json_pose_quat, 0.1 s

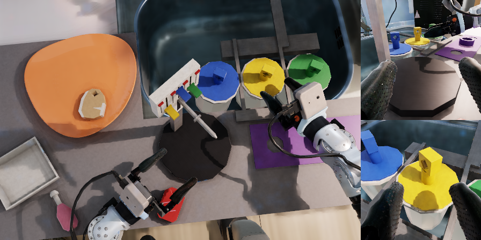R 361 -222 53, 89 26 -36, 27 -96 -1, 50. L 262 26 77, 44 -90 4, -90 -44 0, 69. Camera 163 45 803, 25 -7 -97, -28 -96 0
{"right": {"position": [0.361, -0.222, 0.053], "rotation": [0.084, -0.819, -0.110, -0.557], "gripper": 0.050}, "left": {"position": [0.262, 0.026, 0.077], "rotation": [0.382, 0.588, -0.366, 0.612], "gripper": 0.069}}

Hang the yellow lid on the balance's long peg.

{"right": {"position": [0.360, -0.227, 0.052], "rotation": [0.077, -0.820, -0.109, -0.556]}, "left": {"rotation": [0.383, 0.588, -0.365, 0.612], "gripper": 0.070}}
